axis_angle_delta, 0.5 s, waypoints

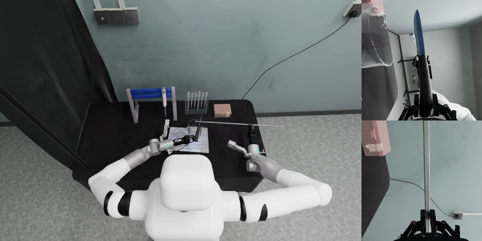R 510 -390 173, 100 -4 0, 0 -1 100, 8. L 416 -59 180, 27 -96 2, -11 -1 99, 23. Camera -136 5 1222, 54 2 -84, 3 -100 0

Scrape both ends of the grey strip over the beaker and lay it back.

right position: 0.0 0.0 0.0; gripper: 0.0
left position: 0.2 3.0 0.2; rotation: -0.10 -0.60 0.79 1.4; gripper: 1.4
